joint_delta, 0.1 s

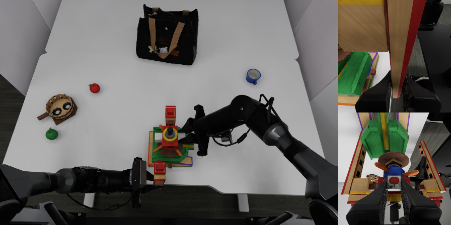R joints 24 89 -62 43 58 94, 240 -45 200, -3 64 -77, -100 -3 2, 22. L joints -45 86 -15 54 -41 -17, 121 28 98, 7 -83 -56, -100 -6 -3, 15. Camera -3 -9 848, 44 1 -90, 3 -100 0

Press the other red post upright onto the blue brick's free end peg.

R500496502501498498478 L503529476518453486485
